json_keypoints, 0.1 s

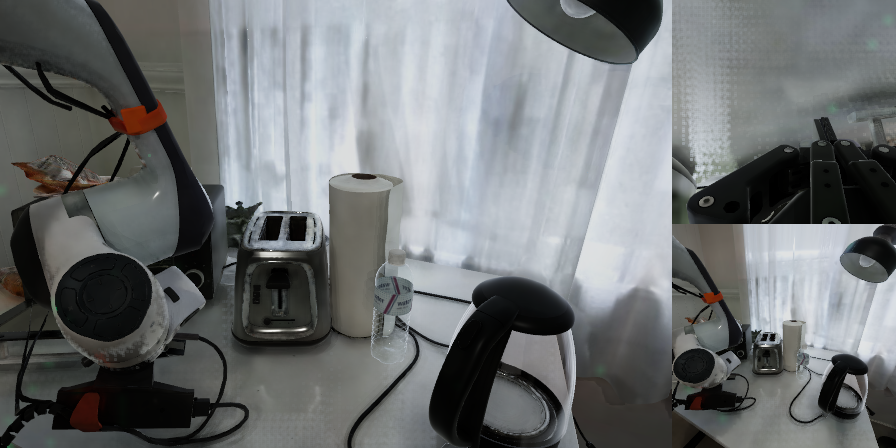R 449 127 39, 53 50 -69, -54 82 18, 0. Camera 56 -310 440, 90 29 -33, 32 -95 4
{"arm": {"points": [385.6, 67.1, 121.2, 454.4, 118.8, 37.0, 443.5, 135.2, 40.6]}}

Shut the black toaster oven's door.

{"arm": {"points": [409.4, 86.6, 113.1, 479.1, 140.0, 30.8, 468.1, 156.5, 34.6]}}
